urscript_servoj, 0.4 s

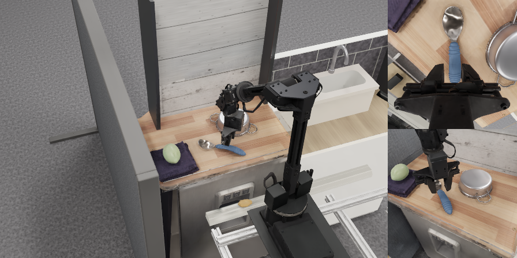R joints 11 2 38 0 50 139, 253 41 55, 0 0 -100, 77 -64 0, 29. Camera -561 416 978, 67 -23 -71, -33 -95 0
servoj([0.1833, 0.0395, 0.6583, -0.0039, 0.8687, 2.4312])
rq_move(124)

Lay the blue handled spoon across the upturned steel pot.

servoj([0.1730, 0.0821, 0.6702, -0.0027, 0.8173, 2.4187])
rq_move(66)
